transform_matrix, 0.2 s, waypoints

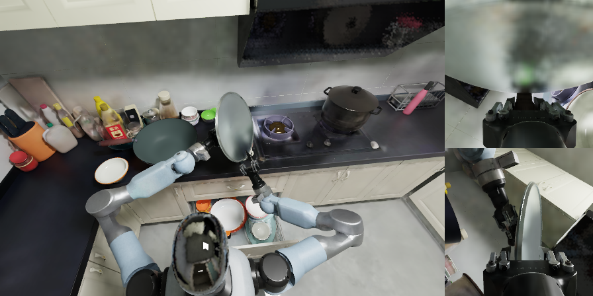R 516 -185 176, 64 39 66, -25 -70 67, 54. L 631 -128 253, 67 -74 1, -34 -32 -88, 37. Camera -104 -55 933, 66 -3 -75, -9 -100 -3
right matrix: -0.725 -0.252 0.641 0.516 0.593 -0.702 0.395 -0.185 0.351 0.666 0.658 0.176; gripper: 0.054
left matrix: -0.657 -0.343 0.671 0.631 -0.590 -0.321 -0.741 -0.128 0.470 -0.883 0.009 0.253; gripper: 0.037

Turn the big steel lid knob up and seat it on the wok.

right matrix: -0.715 -0.236 0.658 0.450 0.598 -0.695 0.399 -0.218 0.363 0.679 0.638 0.159; gripper: 0.055
left matrix: -0.670 -0.074 0.739 0.650 -0.740 -0.017 -0.672 -0.071 0.062 -0.997 -0.043 0.319; gripper: 0.000
